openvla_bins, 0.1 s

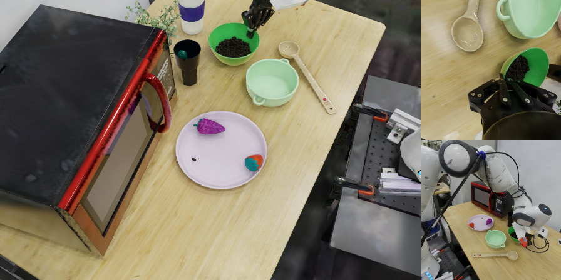R 129 -335 1301, -24 69 69, -74 33 -58, 4. Camera 972, 0 -54 -84

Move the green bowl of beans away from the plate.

128 128 128 128 128 128 1
